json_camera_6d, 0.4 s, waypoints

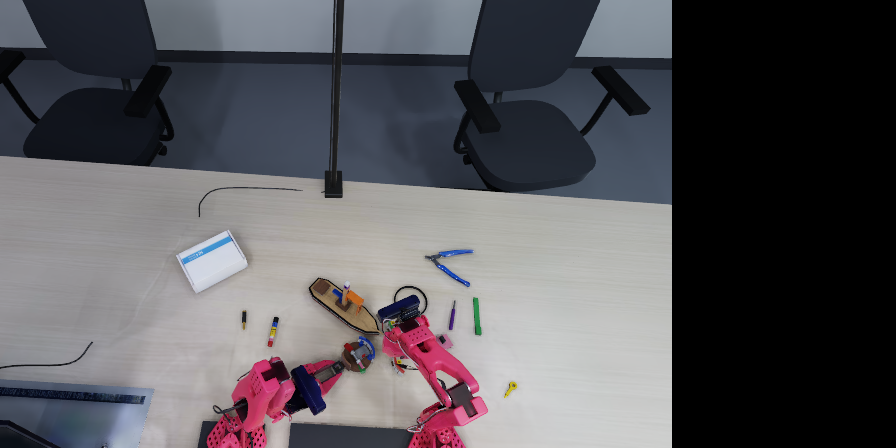R 130 272 835, -1 57 82, -99 -11 6, 18. L -6 299 838, 75 -14 64, 53 71 -47, 19. Camera 878, 3 -56 -82
{"right": {"position": [0.130, 0.272, 0.835], "rotation": [-0.127, 0.815, -0.565, -0.992, -0.113, 0.060], "gripper": 0.018}, "left": {"position": [-0.006, 0.299, 0.838], "rotation": [0.392, -0.689, -0.609, 0.527, 0.711, -0.465], "gripper": 0.019}}

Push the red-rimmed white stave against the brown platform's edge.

{"right": {"position": [0.135, 0.272, 0.836], "rotation": [-0.125, 0.815, -0.566, -0.992, -0.111, 0.059], "gripper": 0.017}, "left": {"position": [-0.006, 0.302, 0.837], "rotation": [0.391, -0.690, -0.609, 0.529, 0.710, -0.465], "gripper": 0.000}}
